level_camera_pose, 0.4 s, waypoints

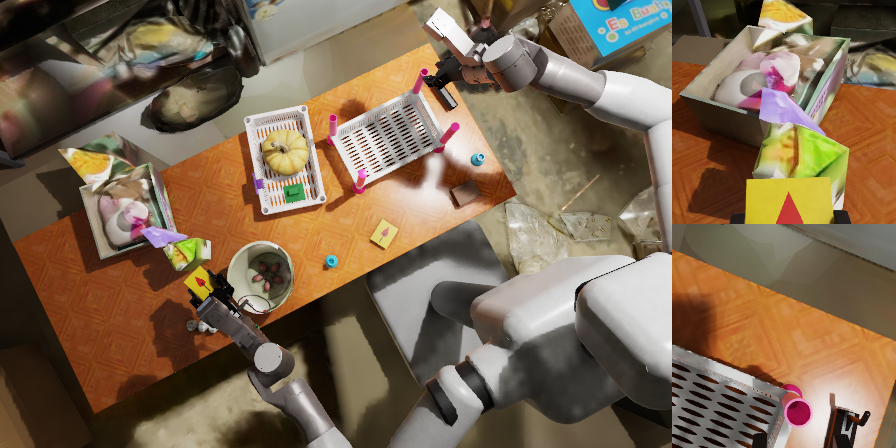R 230 1043 454, -36 88 31, 66 0 75, 39. L -309 1074 -40, -68 40 62, 70 7 71, 52. Camera 1258, 0 100 9, 100 0 0
R557761364464588531566500575039 L423769240432540562570507571052

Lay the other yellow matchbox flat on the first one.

R557761364464588531566500575038 L456767259463551578593515534011
